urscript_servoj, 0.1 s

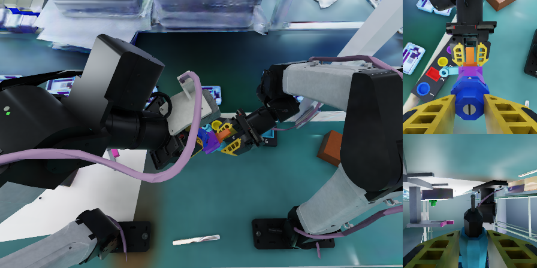R joints 8 105 61 -76 -60 57, 207 -56 116, -37 82 -44, -91 -40 1, 26. L joints -40 61 63 -55 17 19, 178 15 238, 25 -60 -76, -91 -41 2, 27. Camera 22 2 590, 41 -1 -91, -2 -100 0
servoj([0.1427, 1.8368, 1.0682, -1.3197, -1.0417, 1.0017]) # right
rq_move(185) # right
servoj([-0.7055, 1.0639, 1.0961, -0.9515, 0.2995, 0.3376]) # left
rq_move(181) # left

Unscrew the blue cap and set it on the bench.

servoj([0.1427, 1.8368, 1.0680, -1.3188, -1.0395, 1.0038]) # right
rq_move(241) # right
servoj([-0.7129, 1.0604, 1.0947, -0.9523, 0.2818, 0.2682]) # left
rq_move(255) # left
